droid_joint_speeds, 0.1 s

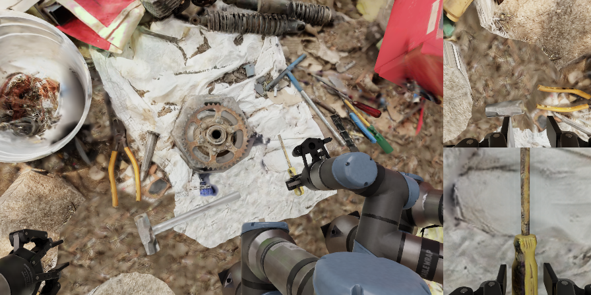R joints -39 -68 -153 -52 93 51, 237 -75 29, -6 -1 -100, -1 -100 1, 41. L joints -21 -93 -95 -97 85 -16, 306 531 249, 0 -26 -96, 100 -8 2, 42. Camera 365 302 899, 5 -22 -98, -34 -92 19

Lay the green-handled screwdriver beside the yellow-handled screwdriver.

[-0.05, 0.37, 0.20, -0.55, -0.03, -0.06, 0.53, 0.00, 0.00, 0.00, 0.00, 0.00, 0.00, 0.52]
